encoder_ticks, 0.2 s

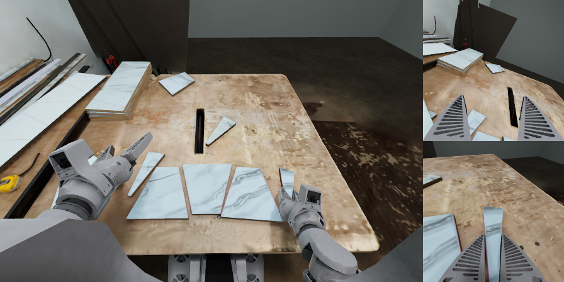R joints -132 4 -5 -144 5 -30 -17, 174 -265 22, 74 -20 -64, -27 -96 0, 32. L joints 141 -18 -10 -168 -18 31 -11, 226 267 251, 94 2 -34, 13 -94 31, 119. Base. Head 0 48. Camera -107 24 635, 66 0 -75, 0 -100 0
544,2099,1993,411,2102,1702,1853,32,3647,1841,1935,132,1847,2399,1926,119,0,0,2048,2048,2597

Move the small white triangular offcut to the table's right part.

542,2099,1990,394,2102,1691,1850,0,3647,1841,1935,132,1847,2399,1926,119,0,0,2048,2048,2597
